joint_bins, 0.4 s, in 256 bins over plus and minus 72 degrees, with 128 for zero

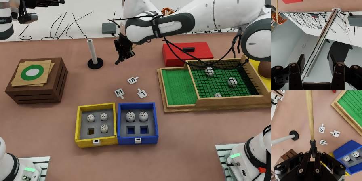R joints 27 33 23 -86 -7 129 97, 508 38 225, 5 24 -97, -74 -64 -20, 17. L joints -2 -9 -9 -123 -80 145 -115, 629 305 475, 59 -68 -43, 51 73 -46, 50. Camera -195 7 869, 60 -4 -80, -7 -100 0

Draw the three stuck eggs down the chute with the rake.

126 122 131 111 149 147 153 0 128 128 128 128 128 129 128 145
